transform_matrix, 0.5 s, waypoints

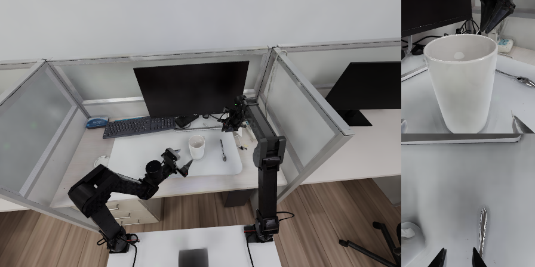R 475 -199 98, 16 44 -88, 6 -90 -43, 22. L 336 20 88, 69 -72 -11, -72 -69 1, 86. Camera -104 -45 798, 63 -2 -77, -6 -100 -2
right matrix: 0.985 0.057 0.164 0.475 -0.021 -0.899 0.437 -0.199 0.172 -0.433 -0.885 0.098; gripper: 0.022
left matrix: 0.083 -0.721 0.688 0.336 -0.069 -0.692 -0.718 0.020 0.994 0.012 -0.107 0.088; gripper: 0.086

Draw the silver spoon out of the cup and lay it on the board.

done
